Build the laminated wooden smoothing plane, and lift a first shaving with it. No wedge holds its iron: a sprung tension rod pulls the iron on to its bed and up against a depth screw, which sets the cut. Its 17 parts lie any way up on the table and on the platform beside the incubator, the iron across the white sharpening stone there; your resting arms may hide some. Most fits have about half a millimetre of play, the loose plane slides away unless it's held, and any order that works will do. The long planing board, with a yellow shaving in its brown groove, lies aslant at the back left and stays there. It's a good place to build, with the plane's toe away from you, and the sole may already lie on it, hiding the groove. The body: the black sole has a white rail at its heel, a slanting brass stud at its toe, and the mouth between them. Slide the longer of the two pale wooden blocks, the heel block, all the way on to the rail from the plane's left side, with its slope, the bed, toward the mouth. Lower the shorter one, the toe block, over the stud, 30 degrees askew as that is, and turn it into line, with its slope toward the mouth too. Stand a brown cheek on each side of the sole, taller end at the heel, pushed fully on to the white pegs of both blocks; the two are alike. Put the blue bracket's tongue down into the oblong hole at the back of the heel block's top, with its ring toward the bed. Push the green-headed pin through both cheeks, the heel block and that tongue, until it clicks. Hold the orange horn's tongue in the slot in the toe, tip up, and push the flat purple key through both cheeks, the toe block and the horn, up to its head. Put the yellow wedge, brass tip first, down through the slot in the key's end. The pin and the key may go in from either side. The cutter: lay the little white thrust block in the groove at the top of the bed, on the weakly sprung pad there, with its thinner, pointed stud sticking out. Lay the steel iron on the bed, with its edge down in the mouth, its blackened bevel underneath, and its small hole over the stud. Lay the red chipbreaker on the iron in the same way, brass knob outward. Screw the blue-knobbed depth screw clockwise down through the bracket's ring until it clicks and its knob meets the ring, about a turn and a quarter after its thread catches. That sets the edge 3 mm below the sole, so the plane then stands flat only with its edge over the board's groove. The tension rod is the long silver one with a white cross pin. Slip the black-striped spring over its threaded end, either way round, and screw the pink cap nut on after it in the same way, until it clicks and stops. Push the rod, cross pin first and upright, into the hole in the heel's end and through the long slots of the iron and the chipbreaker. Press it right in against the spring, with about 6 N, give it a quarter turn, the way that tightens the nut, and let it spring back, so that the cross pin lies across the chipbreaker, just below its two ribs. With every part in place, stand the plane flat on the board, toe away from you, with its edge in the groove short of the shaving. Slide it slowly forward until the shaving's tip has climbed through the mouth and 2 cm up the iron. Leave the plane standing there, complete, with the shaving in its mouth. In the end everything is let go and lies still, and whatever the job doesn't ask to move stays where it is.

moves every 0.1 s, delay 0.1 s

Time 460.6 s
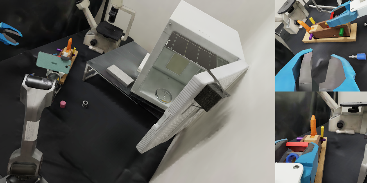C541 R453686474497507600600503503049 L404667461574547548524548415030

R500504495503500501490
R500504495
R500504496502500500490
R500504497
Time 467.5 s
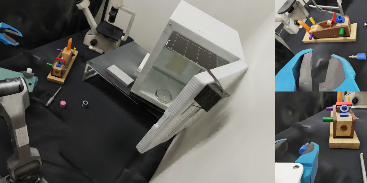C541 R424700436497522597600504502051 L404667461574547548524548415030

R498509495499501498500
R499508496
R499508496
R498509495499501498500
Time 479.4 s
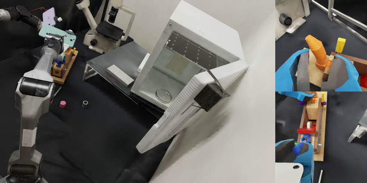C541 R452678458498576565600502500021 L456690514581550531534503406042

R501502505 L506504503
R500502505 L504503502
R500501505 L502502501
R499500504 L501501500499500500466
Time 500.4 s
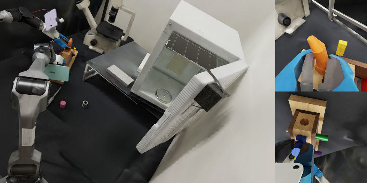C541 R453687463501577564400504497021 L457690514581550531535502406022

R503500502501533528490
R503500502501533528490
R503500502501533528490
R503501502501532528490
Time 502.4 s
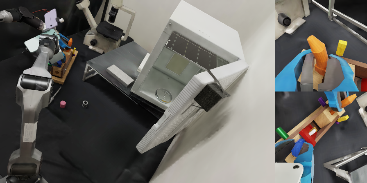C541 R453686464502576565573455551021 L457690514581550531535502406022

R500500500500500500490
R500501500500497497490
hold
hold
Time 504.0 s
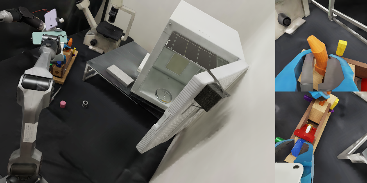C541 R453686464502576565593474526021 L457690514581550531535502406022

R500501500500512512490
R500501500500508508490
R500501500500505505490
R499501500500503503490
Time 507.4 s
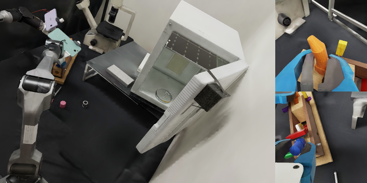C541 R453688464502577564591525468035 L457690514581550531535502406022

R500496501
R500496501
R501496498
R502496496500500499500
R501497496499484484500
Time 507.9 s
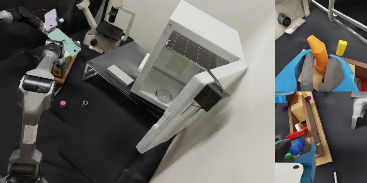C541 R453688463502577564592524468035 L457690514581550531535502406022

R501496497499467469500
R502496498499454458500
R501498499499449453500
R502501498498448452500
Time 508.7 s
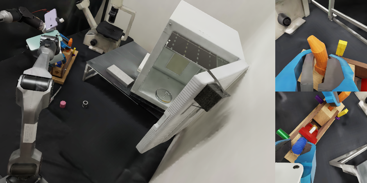C541 R453687463501576565560448560035 L457690514581550531535502406022

R504499499498447451500
R504500499498447451500
R505501498498448451500
R504499498499448451500
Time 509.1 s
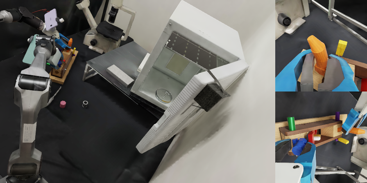C541 R453688462501577563486437577035 L457690514581550531535502406022

R504495501500447451500
R503495501500447451500
R503494501500446451500
R502494501500463467474
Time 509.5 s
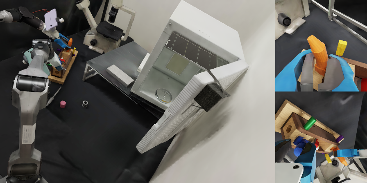C541 R453688462502577563420463548036 L457690514581550531535502406022

R502494501501480482474
R502495500501494493486
R503496500501498497488
R504496500501499498488
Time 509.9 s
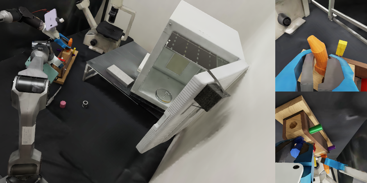C541 R453688462501577563409475533022 L457690514581550531535502406022

R504496500501499498488
R503496500
R503496500
R503496500
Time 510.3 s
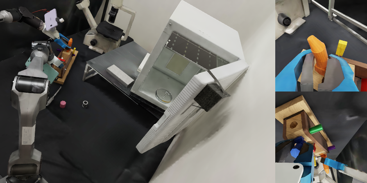C541 R453688462501577564408475532022 L457690514581550531535502406022

R503497500
R502497500
R502497500
R502497500
R502498500
R502498501
R501498501
R501498501
R501498501
R501498501
R501498501
R501498500
R501498500
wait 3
R501499500500508507490
R501500502500516513490
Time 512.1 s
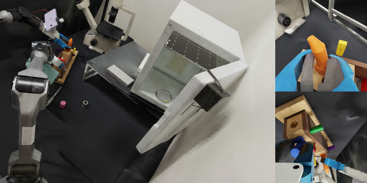C541 R453687462502577564408476532022 L457690514581550531535502406022

R500501503501522519490
R499503504501523521490
R497504505502523522490
R498505506501524522490
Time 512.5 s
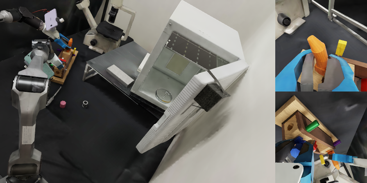C541 R454687462502577563425459553022 L458690514581550531535502406022

R498506507501524522490
R498507507501524522490
R499508508502525522490
R499509508502525523490
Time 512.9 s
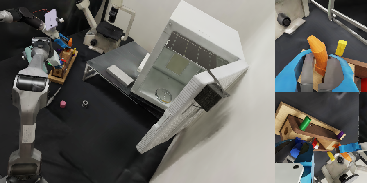C541 R453687463503577563452446569022 L458690514581550531535502406022

R499509508502525523490
R500500500500500500490
R500500500500500500490
hold
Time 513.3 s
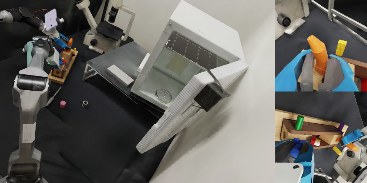C541 R453687463503577563464442573022 L458690514581550531535502406022

hold
hold
R500501501500503503490
R500501501500506506490
R500501501501509508490
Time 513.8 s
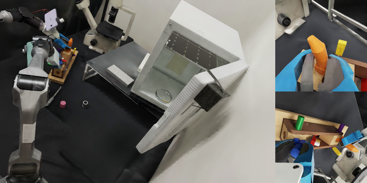C541 R453687463503577563466441573022 L458690514581550531535502406022

R500501501501511510490
R500501501501512511490
R500500500500500500490
R500500500500500500490
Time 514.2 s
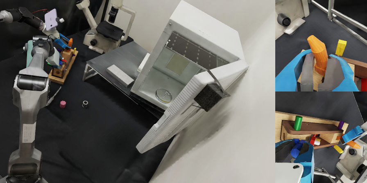C541 R453687463503577564473439575022 L458690514581550531535502406022

hold
hold
R500500500500500500521
R500500500500500500521
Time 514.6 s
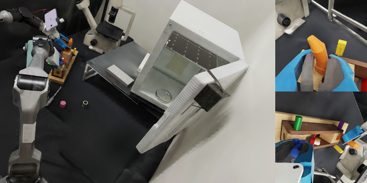C541 R454687463503577564473439575028 L458690514581550531535502406022

R500501500500500500514
R496507499
R494510498
R494509498
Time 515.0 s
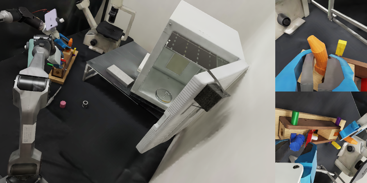C541 R455684463504576565473438574041 L458690514581550531535502406022

R494509498
R496504494
R496498490
R496489486 L500500501500500500525
R497479482 L500500501500500500525
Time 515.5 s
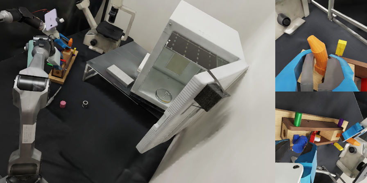C541 R455685461504577564473439575041 L457691514581550531535503406028

R498477481 L494496498500500499518
R498479482 L490487493
R498488488 L486482491
R498495492 L486479490
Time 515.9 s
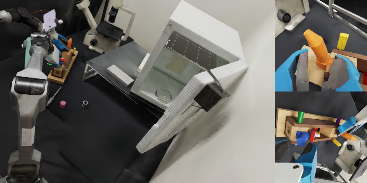C541 R454678457504576565473438574041 L453692514579552531534504406046

R499498495 L488478490499500497500
R499499496 L492479489498500497500
R499498497 L496481488498501497500
R499498497 L498484488498501497500
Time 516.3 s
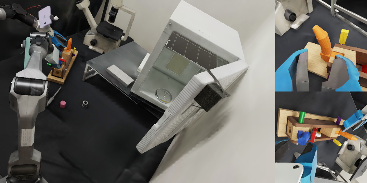C541 R454679456504577564473439574041 L448688513579552533535505407046

R499498498 L497486489498501497500
R499498498 L496487490498501497500
L497486490498501497500
L499486490498501497500
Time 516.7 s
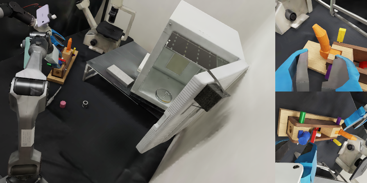C541 R454678456504577564473439574041 L446688512579552532535504407046

L502486491499501497500
L504488492499501497500
L505489492498501497500
L505489493498501497500
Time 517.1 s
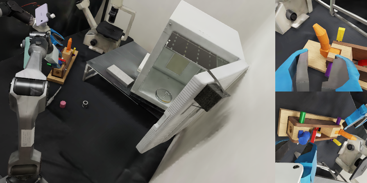C541 R454678456504577564473439574041 L445687512579552532535505406046

L505489493498501497500
L504489495499500497500
L504489497
L503492499
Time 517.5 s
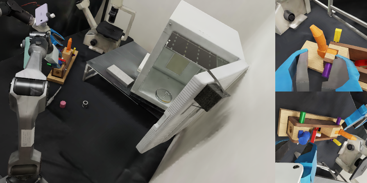C541 R454678456504577564473439574041 L446685510580551531534503406046

L502498499
L501502500
L501502500
L501502500
L501502500
L501502500
hold
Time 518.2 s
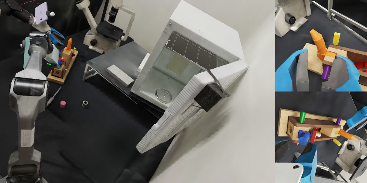C541 R454678456504577564473439574041 L446684510581550531534503406046

hold
hold
hold
hold
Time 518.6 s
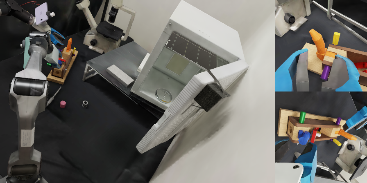C541 R454678456504577564473439574041 L446684510581550531535503406046

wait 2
R508501499499501500500 L499498493501502501500
R516502497499502500500 L499496486503504503500
R528502493499504499500 L499492473505507506500
R541502490499505499500 L498489462507510508500
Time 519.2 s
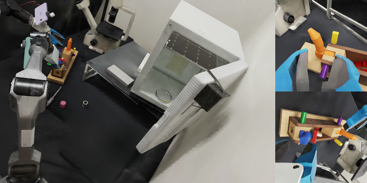C541 R456679454504578563475440576041 L446683507580551531533504406046

R542501491499505499500 L498490460507511509500
R543501490499505499507 L495493457507512509493
R541500490500505499507 L493496456508512510493
R543501488500506499500 L491497454508513511500
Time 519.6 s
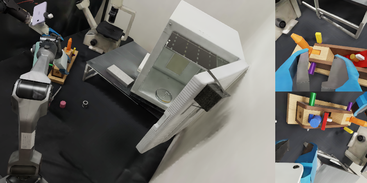C541 R470680449509579560480442579047 L445679495579555526522514403040

R530500493501504499500 L493499468506510508500
R530500492500504499500 L492500468506510508500
R533500489500504499500 L489501465506510509500
R540501485500505499500 L487502457507512510500
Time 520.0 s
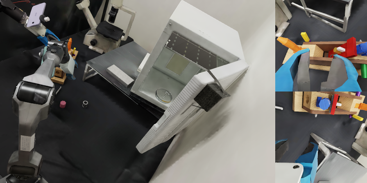C541 R480681445513580558484444581047 L443677484577559522511521403040

R531500490500504499500 L490501467505509508500
R530500489500504499505 L489502467506509508494
R531501486500505499505 L486504466506510509494
R537503480500506499500 L483505459507512510500
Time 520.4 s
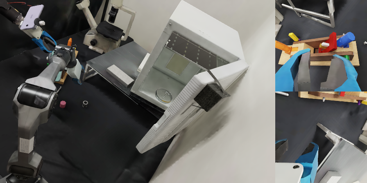C541 R490682439516581556489445583052 L440676473575563519501528404035

R528501487501504499500 L487504469505509508500
R528501486501504499500 L489507472506509508500
R530501483501504499500 L489509472506510509500
R536502478500506499500 L487512468507512510500
